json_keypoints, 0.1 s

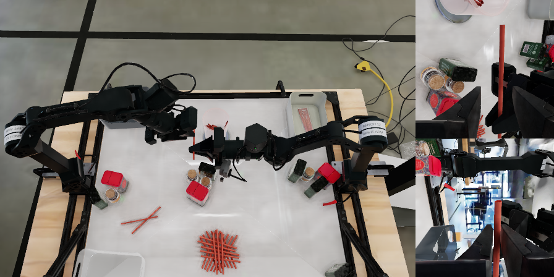R 46 60 224, 1 100 -3, 1 3 100, 5. L 83 76 238, -1 -62 -79, 0 -79 62, 25. Camera -305 13 1049, 42 0 -91, 0 -100 -1
{"right": {"points": [44.5, -59.8, 227.7, 45.8, 59.7, 211.2, 46.0, 60.5, 236.3]}, "left": {"points": [84.4, 149.7, 333.0, 82.6, 57.9, 252.4, 82.8, 93.7, 224.5]}}

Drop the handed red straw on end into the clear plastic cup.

{"right": {"points": [50.7, -67.8, 231.0, 51.4, 51.6, 215.7, 53.3, 52.5, 235.6]}, "left": {"points": [74.4, 167.5, 330.0, 66.8, 79.6, 245.5, 71.4, 116.9, 218.9]}}
